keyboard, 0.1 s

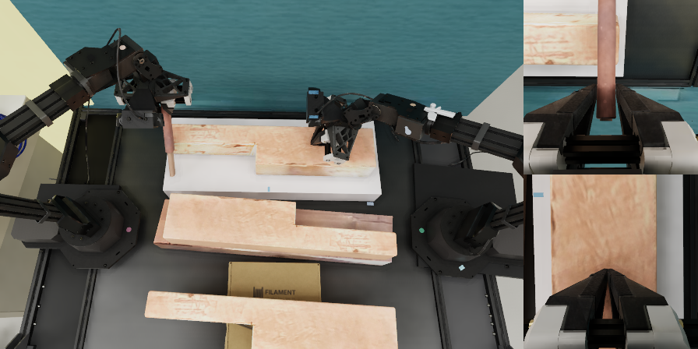R 126 760 373, -50 87 4, 4 -2 100, 0. L -224 695 418, 0 100 -2, -100 0 1, 18. Camera 915, 0 94 35, 100 0 0

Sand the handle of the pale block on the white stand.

R> r1 L> x18
